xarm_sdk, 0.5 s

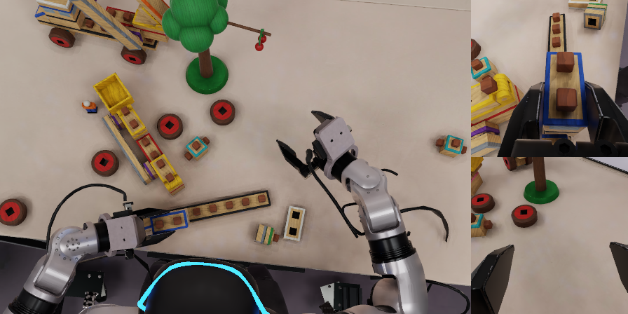R 361 -122 109, 65 65 -38, 71 -71 0, 80. L 175 100 85, 34 -81 -48, -94 -27 -20, 31. Camera 75 -31 917, 27 2 -96, 9 -100 0
right.set_servo_cartesian([361.0, -121.7, 109.5, -179.8, -67.6, 44.7])
right.set_gripper_position(790)
left.set_servo_cartesian([175.2, 100.5, 85.1, -157.3, -58.7, -93.4])
left.set_gripper_position(309)

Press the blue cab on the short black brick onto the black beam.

right.set_servo_cartesian([360.8, -121.4, 109.3, -179.8, -67.6, 44.7])
right.set_gripper_position(798)
left.set_servo_cartesian([184.1, 104.7, 83.9, -158.1, -58.2, -92.1])
left.set_gripper_position(0)
